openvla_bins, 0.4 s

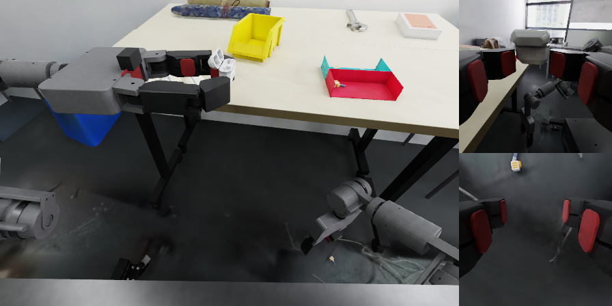R 389 405 971, 1 68 74, -91 32 -28, 106. L -1 -129 388, 100 5 -6, -8 73 -67, 36. Base. Camera 1041, -1 -67 -74

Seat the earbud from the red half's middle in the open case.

146 140 117 128 120 120 255 128 128 128 128 128 128 63 128 128 128
